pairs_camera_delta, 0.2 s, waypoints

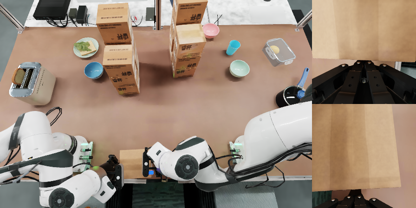R -12 285 774, -30 29 91, -2 -96 29, 0. L -183 298 775, 23 9 97, 1 100 -9, 1. Camera 1025, -1 -36 -93

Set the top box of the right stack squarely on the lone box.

R: position x=-10 y=+3 z=-9 rotation rx=-0.5 ry=-2.6 rz=-0.1 | L: position x=+16 y=-11 z=-10 rotation rx=+0.0 ry=+4.3 rz=-1.6 grip=-1
